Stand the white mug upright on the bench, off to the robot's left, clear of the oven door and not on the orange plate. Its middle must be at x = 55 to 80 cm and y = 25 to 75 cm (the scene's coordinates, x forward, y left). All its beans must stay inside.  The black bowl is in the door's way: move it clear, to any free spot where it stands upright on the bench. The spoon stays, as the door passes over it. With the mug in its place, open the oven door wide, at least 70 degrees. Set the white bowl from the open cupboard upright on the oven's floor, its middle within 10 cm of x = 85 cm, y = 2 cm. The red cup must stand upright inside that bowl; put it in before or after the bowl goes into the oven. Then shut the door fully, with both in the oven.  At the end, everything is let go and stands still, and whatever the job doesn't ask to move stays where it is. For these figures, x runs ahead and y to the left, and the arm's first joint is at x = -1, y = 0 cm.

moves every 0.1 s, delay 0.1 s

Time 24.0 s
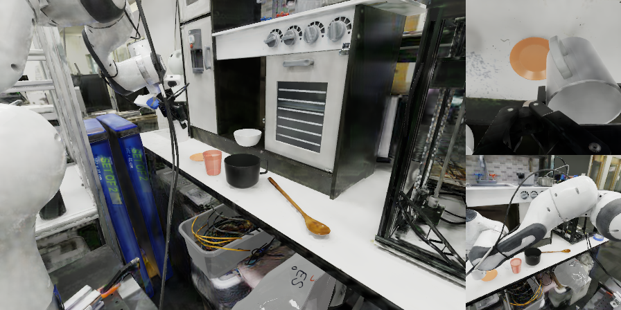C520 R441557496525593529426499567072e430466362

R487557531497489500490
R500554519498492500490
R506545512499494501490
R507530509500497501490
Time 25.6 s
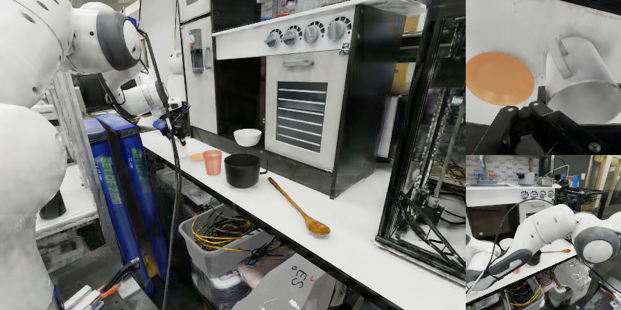C520 R437578504522593529418502557072e429483372

R500503502
R499503500
R498503499
R498502498
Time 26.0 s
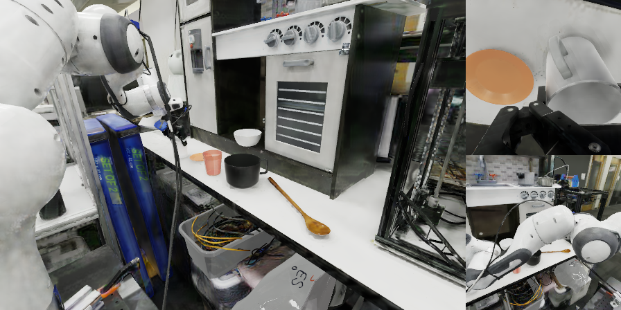C520 R438579505521593530418500557072e430484372

R498502498
R498502498
R498502498
R498502498
R499502498
R499502498
R499502498500500500516
R499502498500500501516
R499502498500500500516
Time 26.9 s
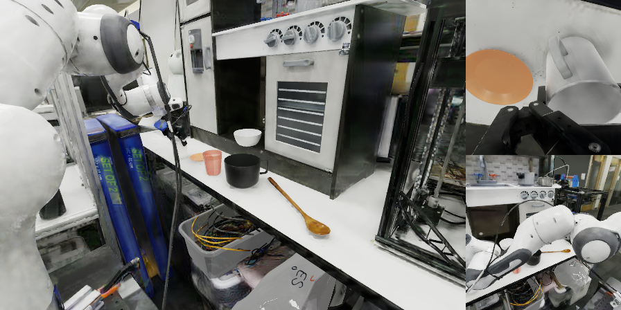C520 R438579505521593530418500557075e430485372

R500501498500500500509
R502499499
R503498499
R503498499
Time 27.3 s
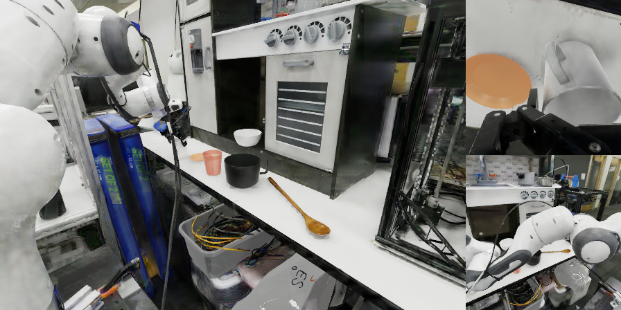C520 R437580505521593529418500557088e430485372

R503498499
R503498498
R502498498
R502498498
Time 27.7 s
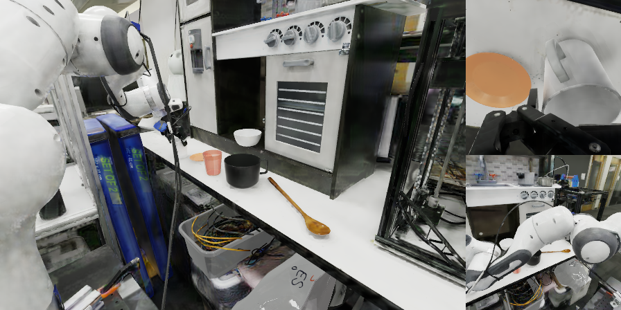C520 R437580505521593530418500557088e430485372

R499486493
R496474489
R501457477499503500500
R507445465499506500500
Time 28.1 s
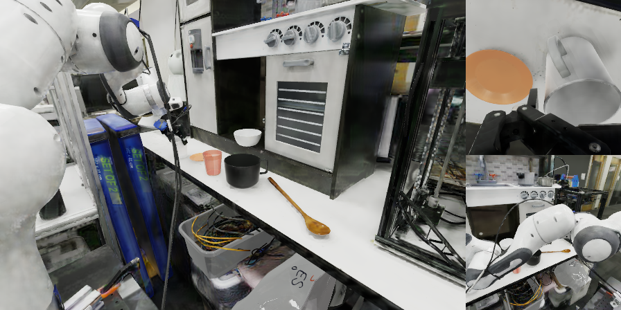C520 R437577505521593530418500557088e430482371

R522453454498511500500
R534466445497516500500
R552476433495521500500
R563482424495525501500
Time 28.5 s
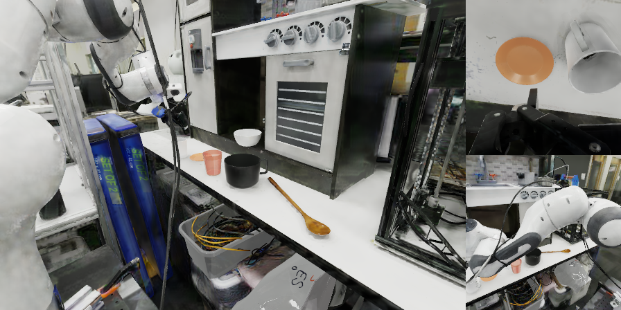C520 R444563496525592529423500563088e431469364

R568485422495526501500
R567485423496526501500
R563488427497525501487
R560492431497524501487
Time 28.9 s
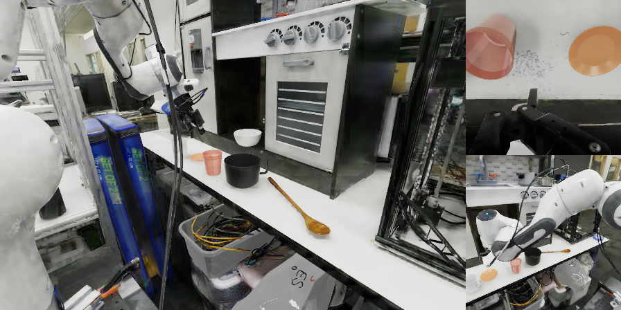C520 R467559477531593520440503580086e435457354

R559497435497524501477
R559500439498524501487
R556505447498523500473
R551509454498521500483
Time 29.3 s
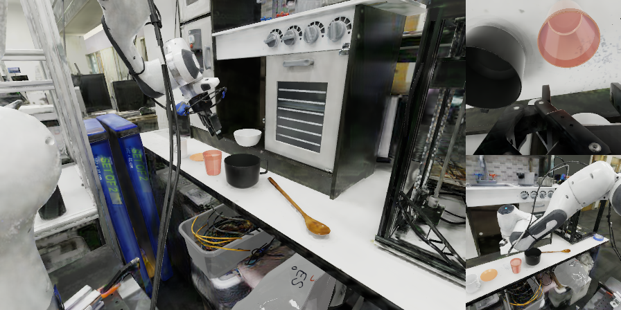C520 R488559458535593510459506591063e438451347

R538516469499518500482
R528521481499516500490
R514520494500511500500
R505518505500508500500
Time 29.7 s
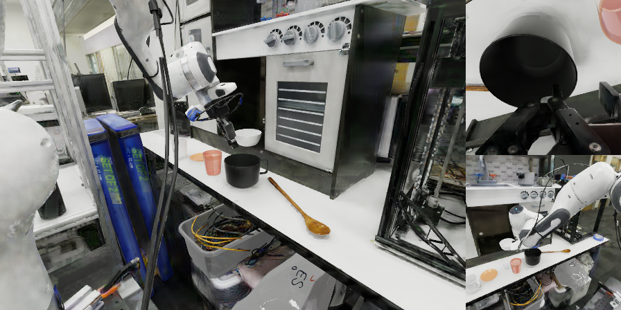C520 R501564446536593502475508596044e441450345

R500512510501505500500
R499506512501503500500
R499502513502503499500
R500500514
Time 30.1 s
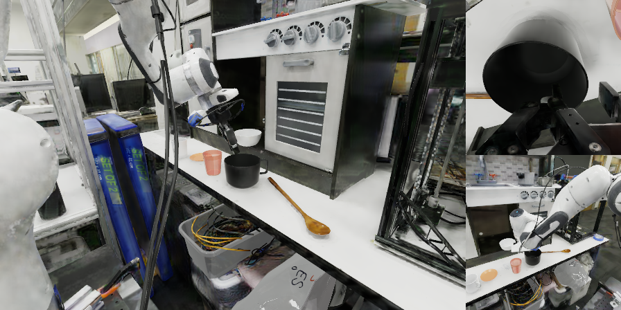C520 R502567445536593500478508597044e441451347

R500500514
R500500513
R500500512
R499501510
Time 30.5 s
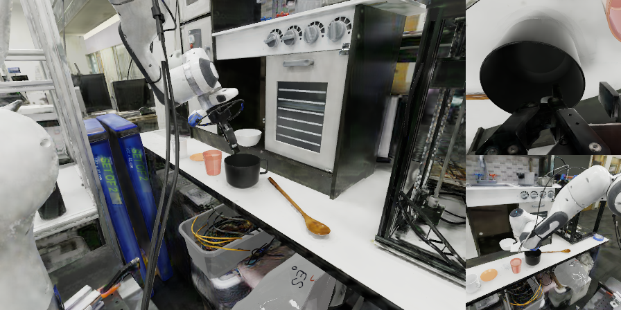C520 R502567446536593501480507598044e441452347

R500501506
R500501503
hold
R501499498
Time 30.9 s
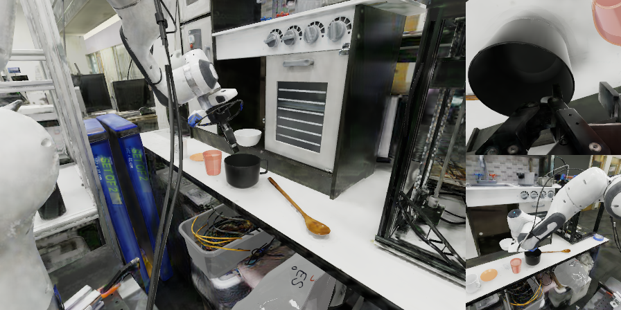C520 R502568449537593501480506598044e441453349

R500498497
R500498496
R500498496
R500498496
R500498496
R500498497
R500498498
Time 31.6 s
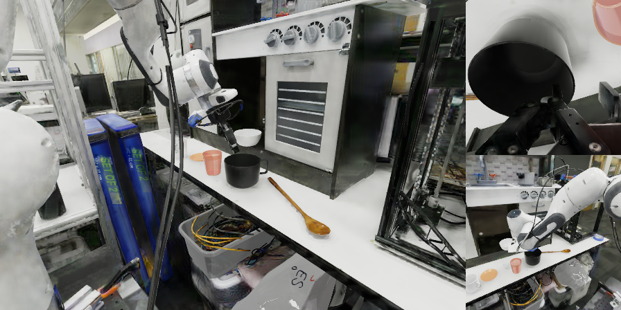C520 R502568449537593501481507598044e441453349

R499498498
R499498499
R499498499
hold
hold
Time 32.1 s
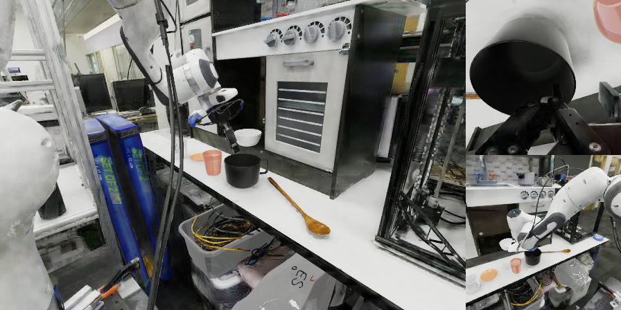C520 R502567448537593501481507598044e441453349

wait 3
R503511498
R506521496
R509527496
R512530499
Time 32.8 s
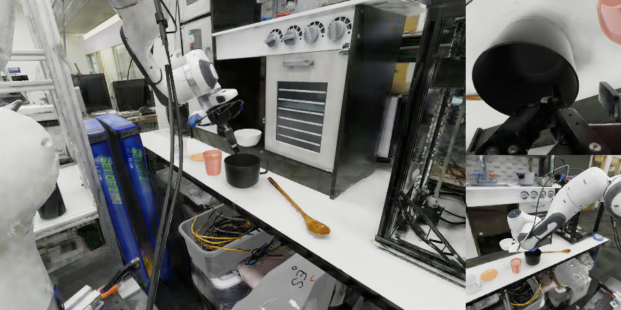C520 R502569447537593499481508598044e441453349

R511525503
R509520506
R507513507
R506508508503499500500
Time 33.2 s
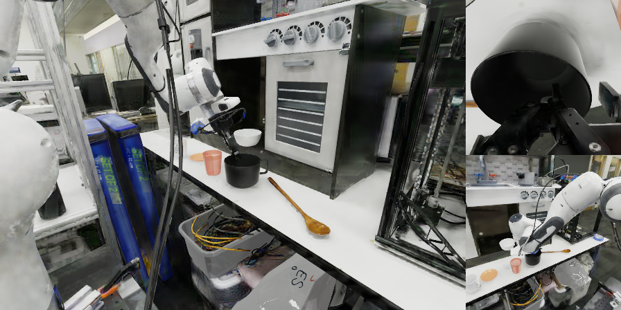C520 R504574445536593498481510598044e442455351

R506506508503499500460
R506505508503499500460
R506505508503499500460
R506505508503499500469
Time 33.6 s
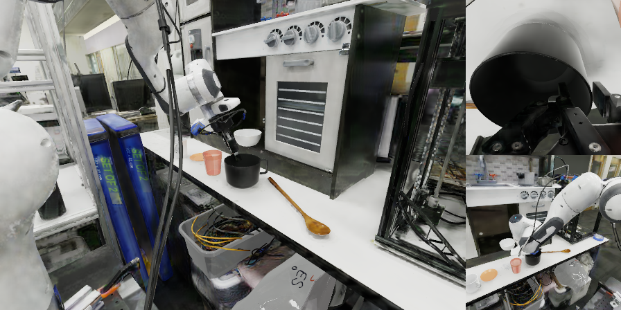C520 R504575445536593498481509598026e442455351

R505505507502499500479
R504505505501499500489
R502504504
R501504503
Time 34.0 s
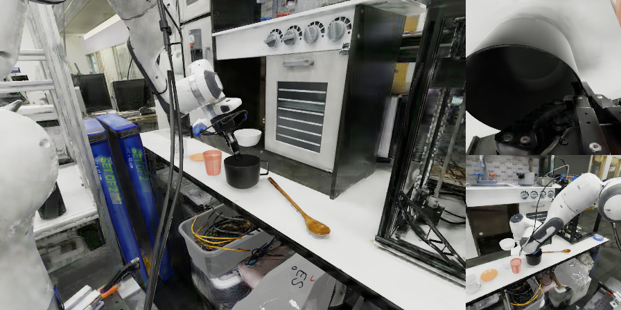C520 R505575447537593500481507598004e443456351

R500504503
R500504502
R500504502
R499504501
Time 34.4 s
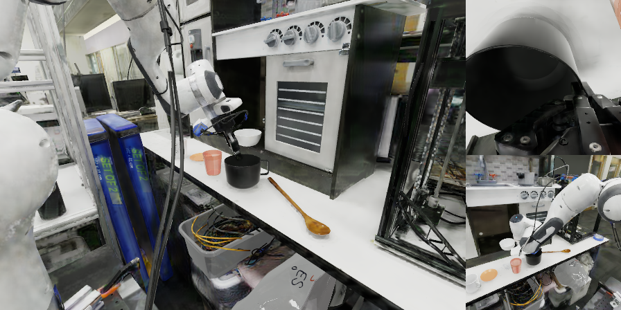C520 R505575447537593500481507598004e443456352

R499504501
R498492499
R496481498
R495465496
R493449495
R493450492
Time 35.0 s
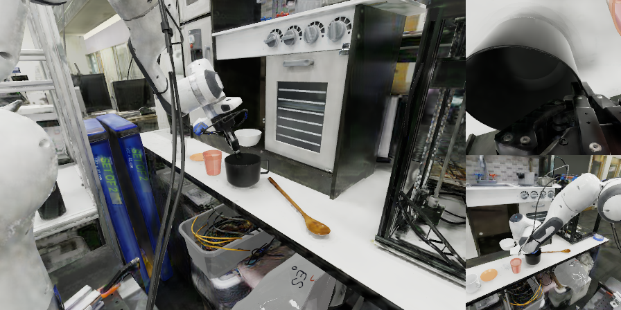C520 R505574448537593502480506598004e443456351

R492456489
R492469487
R493480487
R493486487497501501496
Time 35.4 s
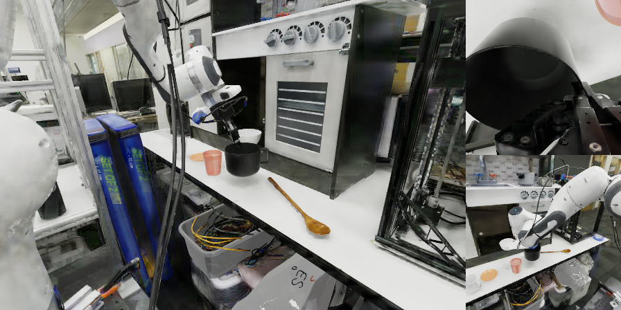C520 R505565449537593503480505598004e442453348

R493488487497501501496
R493487487
R493487488
R494487489
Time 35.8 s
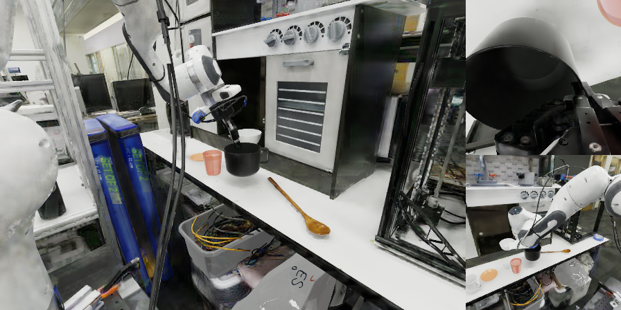C520 R505564448537593502480506598004e442452348

R494489492
R495494493
R496499495
R497502498
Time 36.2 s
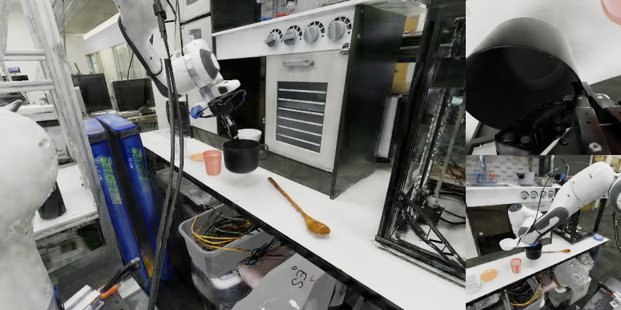C520 R504561446537593500480508598004e442450345

R499503500
R501502502
R502501503
R502501503
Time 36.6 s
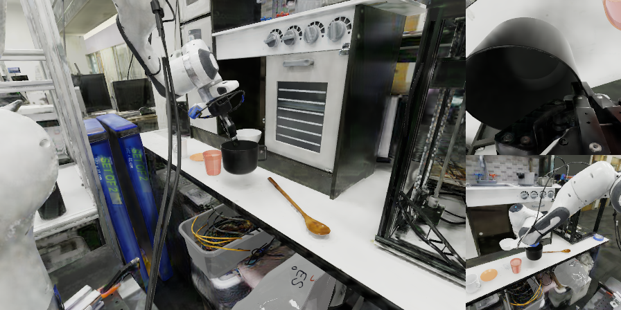C520 R503561445536593500480508598004e441450345

R503501503
R503501503
R503501503
R502501503
R501501503
R501501504
R501501504
R501501503
R502501503
R502501503
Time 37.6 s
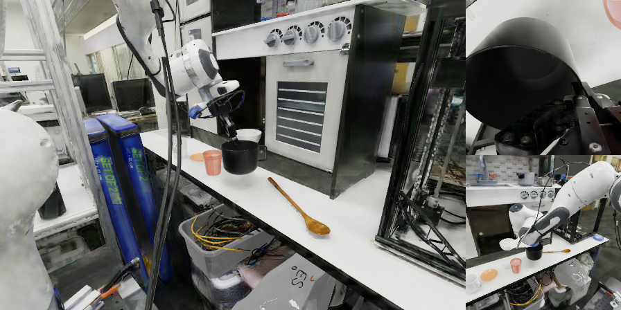C520 R503561445536593500480508598004e441450345

R501500503
R501500502
hold
hold
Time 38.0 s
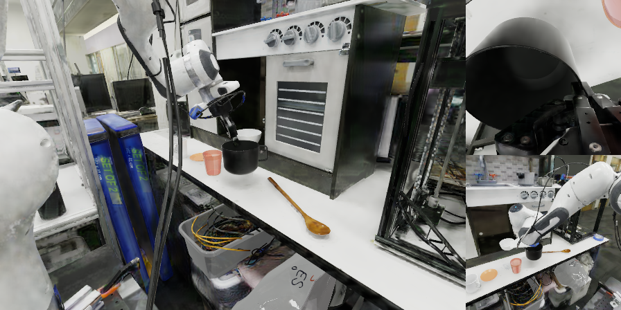C520 R504562446537593500480508598004e441450345

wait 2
R505495490500499501497
R511491481500498501497
R527482458500495500497
R540475437501493501497
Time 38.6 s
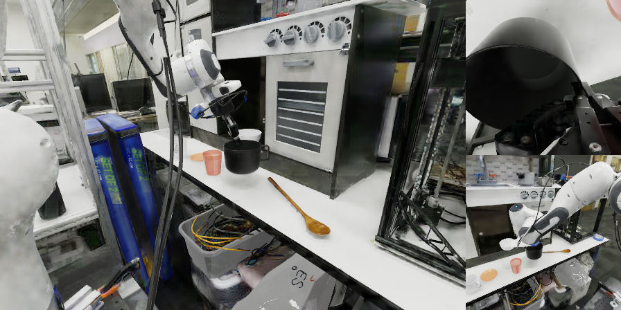C520 R506561445537593500479508597004e442450344

R552473419501492501497
R558474410501491501497
R557483413501490501497
R553492421500490501497
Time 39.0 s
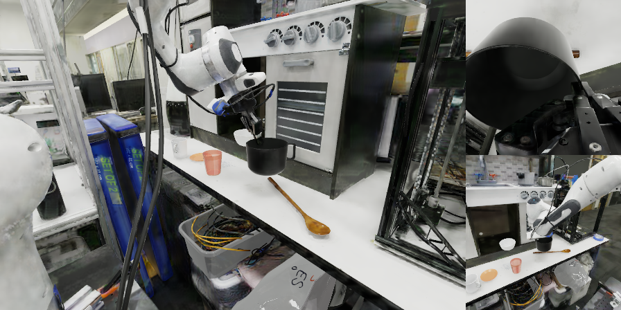C520 R525555427537593503473508596004e445444335

R551503431500490501497
R552510440501490501497
R554516446501491501497
R557519450501491501497
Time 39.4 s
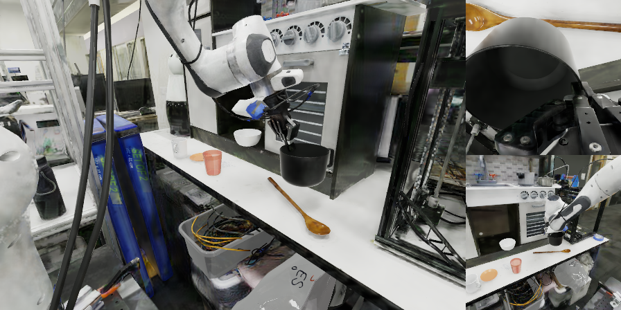C520 R545554407536593506465508593004e450441327

R556524457500491501497
R555528464500492501497
R545534481500492500497
R538538496500493500497
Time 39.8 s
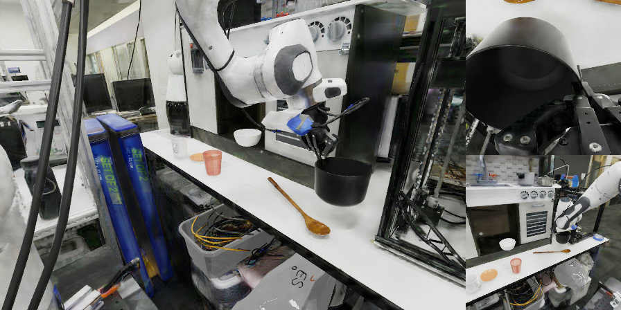C520 R562561391535593509458508590004e458444326

R524536509501494500497
R514532515501495500497
R506523515501497500497
R502516511
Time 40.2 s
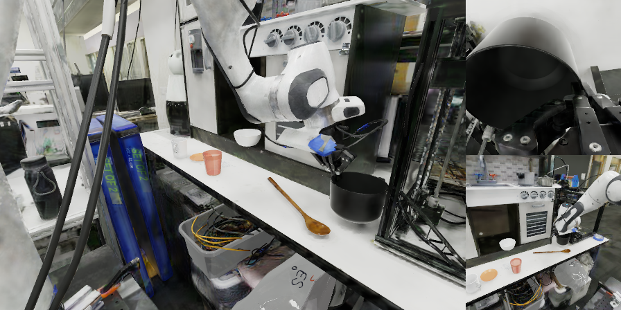C520 R570571390535593510453508588004e465450331

R501510507
R500507504
R499505503
R499504503
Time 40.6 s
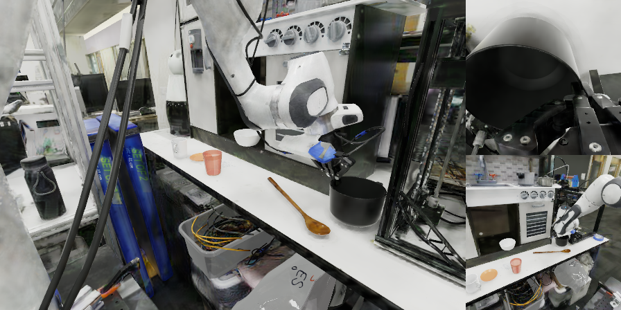C520 R571575392535593510453509588004e467452333

R499503503
R499502503
R499501503
R499501503
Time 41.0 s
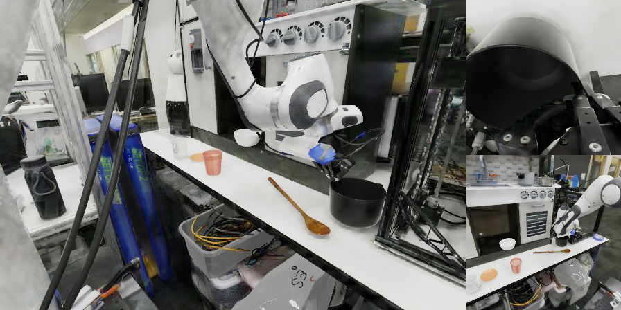C520 R571575392535593510453509588004e468453333

R499500502
hold
hold
hold
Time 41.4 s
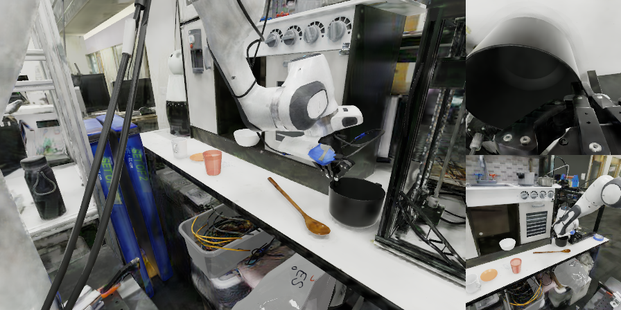C520 R571575393535593511453507588004e468453333

hold
hold
R499500500500500501531
R499500500500500501531
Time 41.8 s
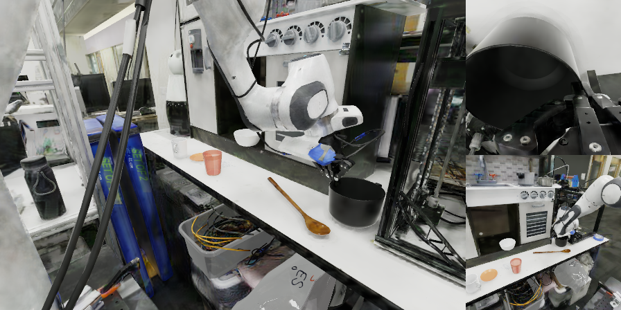C520 R571575393535593511452507588005e468453333

R499500499500500501528
R498501499500500501519
R498501499500500501509
R498501499
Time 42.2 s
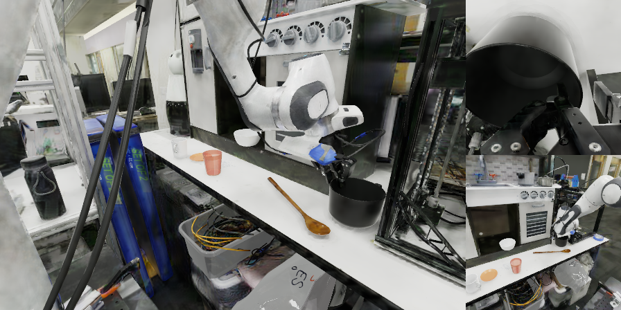C520 R571575393535593512452507588034e469453333

R498501499
R498500498
R498500498
R498500498
R498500499
R498500499
R494488498
R490476496
R481448499506504502500
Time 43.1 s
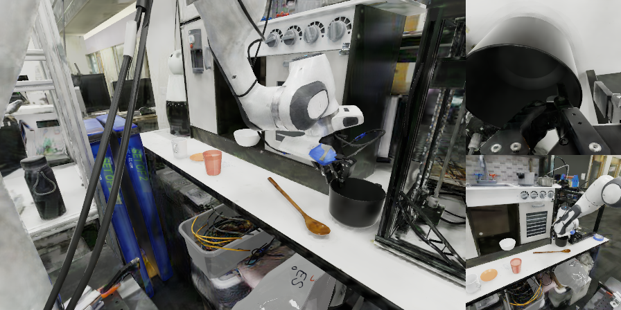C520 R571575393534593512452507588034e468452332

R472423501511507503500
R466409510523514506500
R464405516532520509500
R464411517536522511500
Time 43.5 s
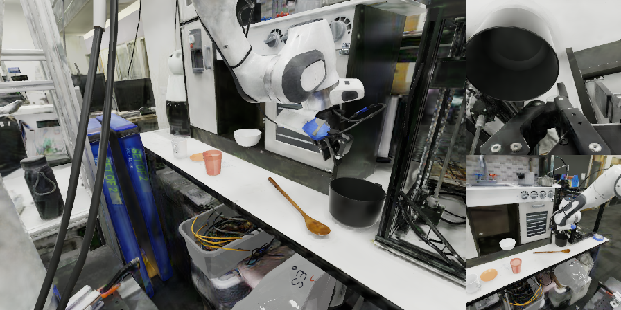C520 R567555397533592523460491591034e461445324

R466419517537523511500
R466425517536523511500
R467428517535523510500
R469430517534523509500
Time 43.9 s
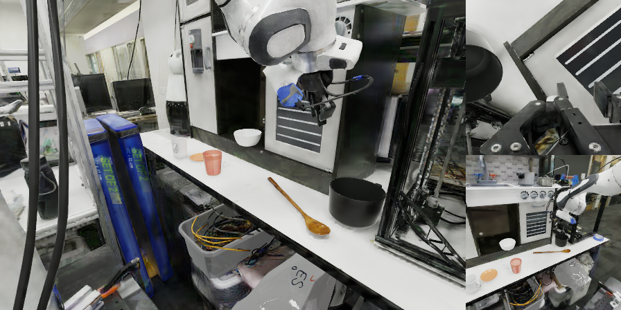C520 R558529406530581551485451586034e449437313

R470432516533523508500
R471437514531523508500
R471442514529522508500
R474452512525520507500
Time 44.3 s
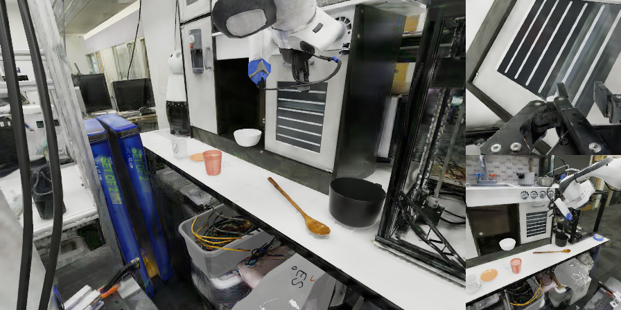C520 R549507414536562570507423564034e439434307

R478461510522518506500
R486472508519516505500
R494478509517515505500
R503485511515513505500
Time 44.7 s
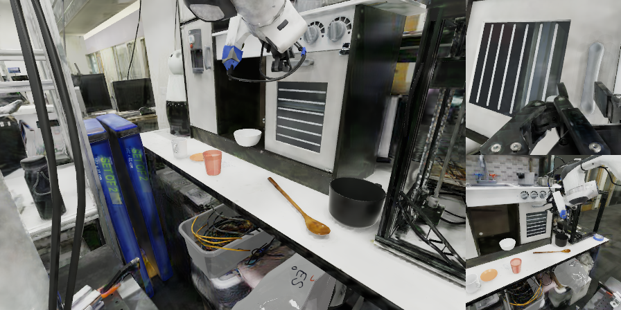C520 R540495419544545578521411540034e433433303

R510490513513513504500
R514498511508510503500
R519506508504508503500
R519510504500506502500
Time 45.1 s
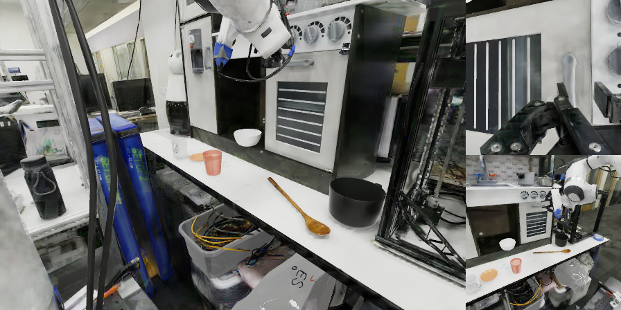C520 R538490423549534580527407524034e433433304

R517510501499505502500
R514509499498504502500
R512507498498504502500
R511506497498504502500
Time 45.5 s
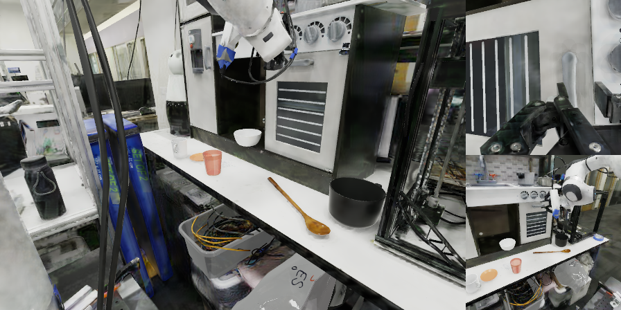C520 R540491425550534580527406522034e435433306

R510506497498504502500
R509507497498503502500
R506506498499502502500
R504504499
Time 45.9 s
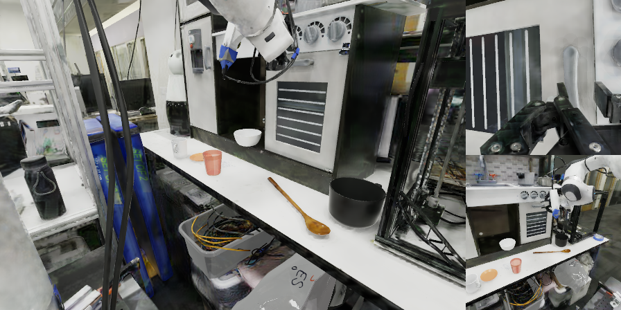C520 R542492424552535578529407523034e436434307

R502501499
hold
R499498499
R499498499
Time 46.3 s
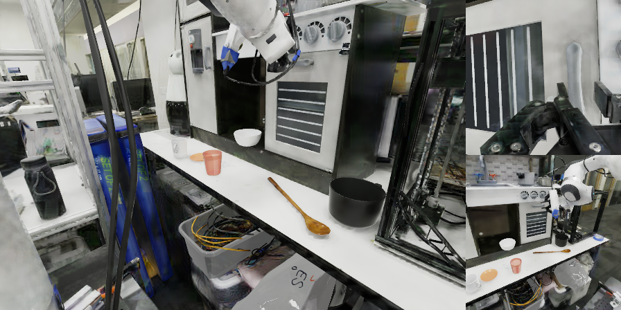C520 R543493424552536577530407523034e437434308

R498499499
R498499499
R498500499
R498500499
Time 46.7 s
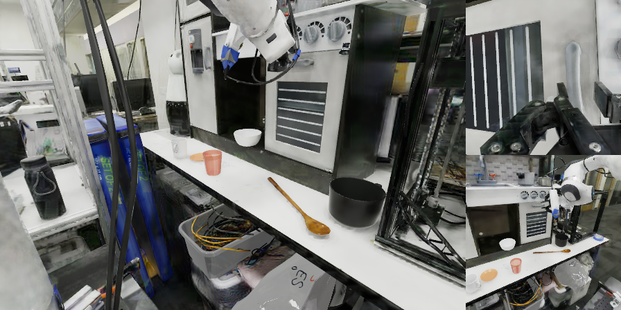C520 R543493424552536577530407522034e437434308

R498500499
R498500499
R503504508
R508508517
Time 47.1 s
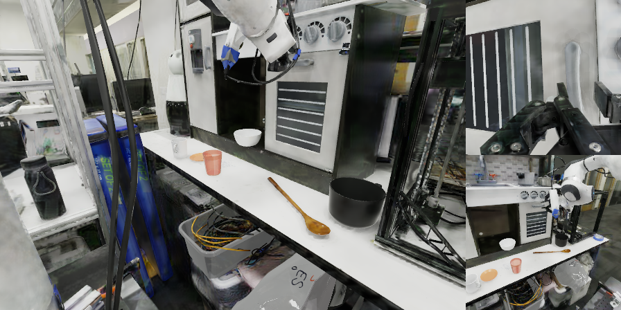C520 R543492424552536577530407523034e437434308

R511510522
R514512526
R513510523
R511508519
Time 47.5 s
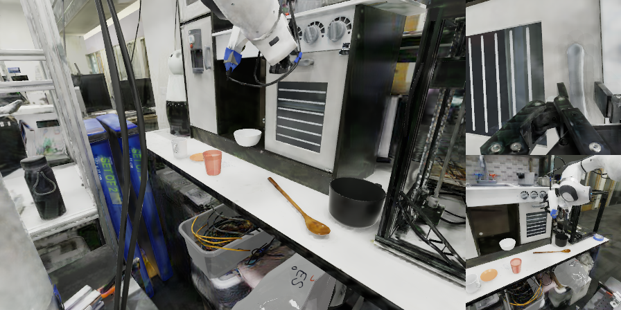C520 R545494427552536577531408523034e439434310

R508504514500500498491
R505501511500500498491
R504500509500500498488
R503501507500500499495
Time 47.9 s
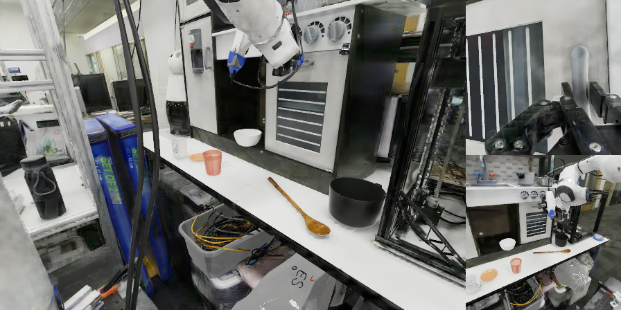C520 R547496430552536578531408523024e442435313

R502502507500500499489
R502503506500500499493
R496503498500493499482
R490503490500485499482
